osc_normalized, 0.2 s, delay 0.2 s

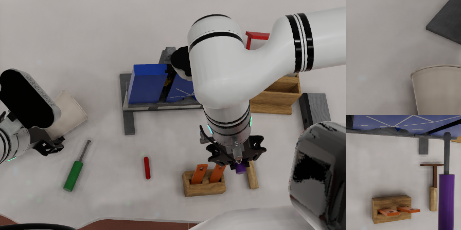R 209 -55 162, -7 -38 -92, 5 -92 38, 16. L 320 264 32, 46 -30 -83, -74 -65 -17, 60. Camera -2 201 860, 38 -20 -90, -8 -98 18

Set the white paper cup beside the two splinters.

[0.000, 0.000, 0.000, 0.000, 0.000, 0.000, 1.00, 0.007, -0.006, -0.002, 0.101, 0.129, 0.004, -1.00]
